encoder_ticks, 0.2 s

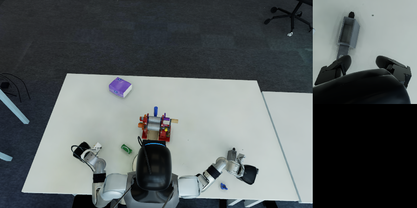R joints -20 -25 -52 0 -85 65 36, 142 -470 56, 47 -17 -87, -15 -98 11, 46, tips -16 56 131, -17 111 128, -50 43 60. L joints 3 24 18 -23 72 50 -44, 209 333 30, 18 -18 -97, 70 72 0, 37, tips 8 59 125, 10 105 132, 45 40 55. Camera -152 3 1053, 56 -1 -83, 2 -100 3
1824,1767,1453,2047,1078,2789,2462,46,-16,56,131,-17,111,128,-50,43,60,2086,2318,2252,1787,2867,2616,1550,37,8,59,125,10,105,132,45,40,55

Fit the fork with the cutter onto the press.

1824,1767,1453,2047,1078,2789,2462,51,-16,56,131,-17,110,128,-50,43,60,2087,2321,2254,1788,2862,2614,1551,0,5,70,123,8,94,129,45,40,55
